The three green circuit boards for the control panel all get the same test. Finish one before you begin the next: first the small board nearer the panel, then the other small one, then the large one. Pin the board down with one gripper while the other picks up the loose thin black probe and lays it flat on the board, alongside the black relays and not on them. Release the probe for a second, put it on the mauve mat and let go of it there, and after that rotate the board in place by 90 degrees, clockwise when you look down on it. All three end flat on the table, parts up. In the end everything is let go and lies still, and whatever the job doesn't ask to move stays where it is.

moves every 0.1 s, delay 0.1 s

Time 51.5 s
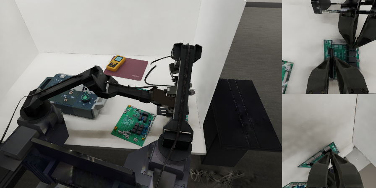C546 R556699411519573435575446461000 L541701405519590540598485485007

R500504500 L503500500500500499494
R500504500 L502501500500500499494
R500504500 L502493501
R500504500 L501487500
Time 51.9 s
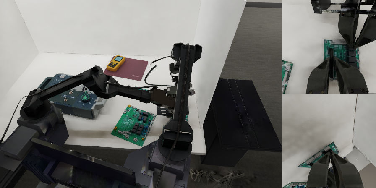C546 R556699411519573435575446461000 L541701405519590540598485485007

R500504500 L488480499500501500494
R500504500 L475474498
R500504500 L472470499500502500494
R500504500 L472471509
R500504500 L470475519501502500494
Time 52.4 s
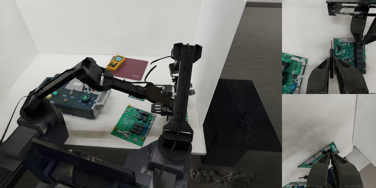C546 R556699411519573435575446461000 L531696405518590539598488484007

R500504500 L468478526
R500504500 L478482523
R500500500 L481485526501501500494
R500496500 L481486529501502501494
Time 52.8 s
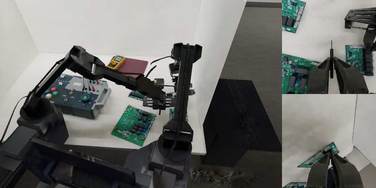C546 R556699411519573435575446461000 L523693413517590539598489483007

R500491500 L478486535501503501494
R500492500 L484487529
R500489499504498502540 L485488530
R499488499507497505540 L485489532501502500494
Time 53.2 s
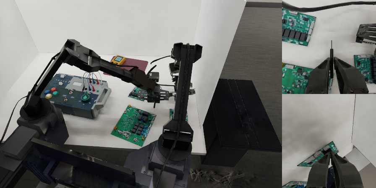C546 R556698411519575437576448461020 L516691424517591539598490480007

R499487498509496506540 L483489537
R499490498507497504535 L486491530
R498492496507497505522 L487491531501500500494
R497493493508496506510 L487492532501502501494
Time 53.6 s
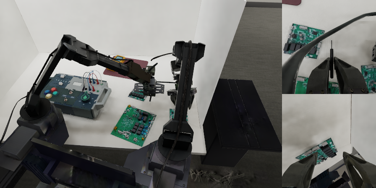C546 R556695410517581444581456461064 L512690435516591539597492479007

R497492492510495507500 L485491537
R498494494507497504500 L487491531
R498495493508496504500 L488492532500500500494
R497497492509495505500 L488492534500501501494
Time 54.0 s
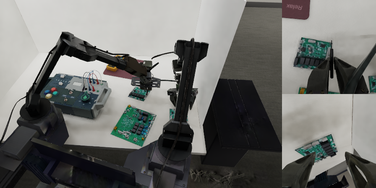C546 R555693409515586452585464462065 L508690445515591539597493478007

R496496491510495506500 L488492538501502501494
R497497492507497504500 L492492532
R497498491507496504500 L492495532
R496499491508495505500 L492498535500501500494
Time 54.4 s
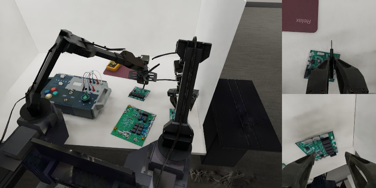C546 R554693406513592463590473465065 L504688456515591539597495475007

R496499491510494506500 L491499539500502501494
R497500492507496504500 L490501532
R497501491508496504500 L490501533
R496501490509495504500 L491502534500501501494
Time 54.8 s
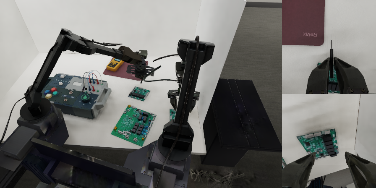C546 R553692405511595472593481469065 L501689467514591539597496474007

R496502490510494505500 L491503539
R497501492507496503500 L491501531500500501494
R496503492507496503500 L490503532501500501494
R496504490508495504500 L492504534
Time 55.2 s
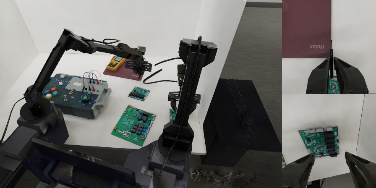C546 R552693403508598483596487474065 L499690478513591539596498473007

R496505490510495505500 L491506539500502501494
R497504492507497503500 L491504531
R496506492508496503500 L492509526
R496507493508495503500 L496513520501500500494
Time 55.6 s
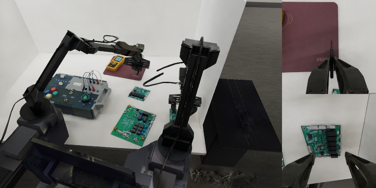C546 R552694401505600494598494480065 L496693489512592538596499472007

R497507493508495503500 L498513517
R498507494507497503500 L499511515
R498509495506498502500 L498507513
R498512495504499502500 L499503509
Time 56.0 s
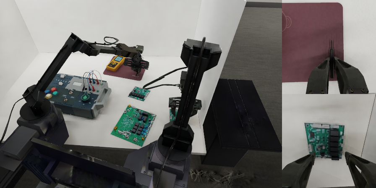C546 R551696400502600504599498486065 L495699492512592538596500471007

R497512496503499501500 L500501505
R497513494501499501500 L501500504
R497513494 L501500503
R497513494 L501498503
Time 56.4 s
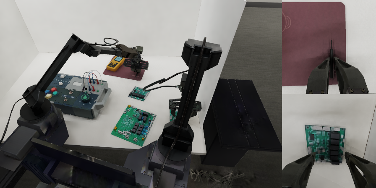C546 R551698401502600508599499488065 L495701493512592538596500471007

R497513493 L501496503
R497510493 L501496503
R498507493 L501496503
R498505493 L501496503
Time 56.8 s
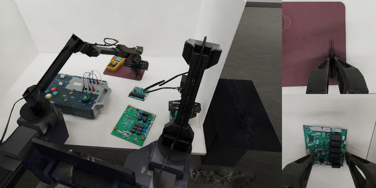C546 R551700401502600508599499488065 L495700493512591539596500471007

R498505493 L501497502
R497505493 L500498502
R497505493
R498503495
